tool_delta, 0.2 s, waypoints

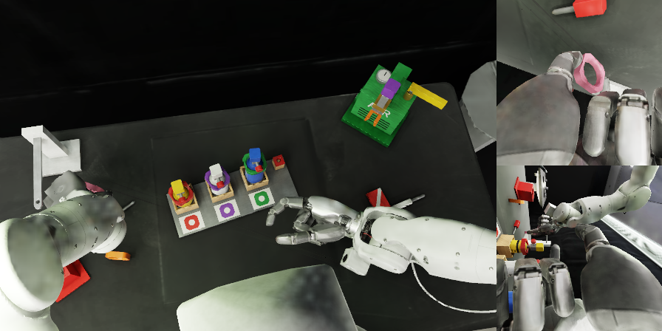R 55 855 165, -91 -1 -42, 35 -58 -74, 38, tips -54 -71 200, -51 -117 200, -27 -76 100, -7 -79 93, 14 -82 84. L -345 975 276, 5 98 17, -95 0 32, 43, tips -50 70 197, -49 124 198, -26 77 98, -6 78 94, 16 80 88. Camera 1028, 0 94 33, 100 0 0

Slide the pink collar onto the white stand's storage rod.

R500500500500500500502t500500500i500501500l500500500 L498499494500500500457m500500500l500500500
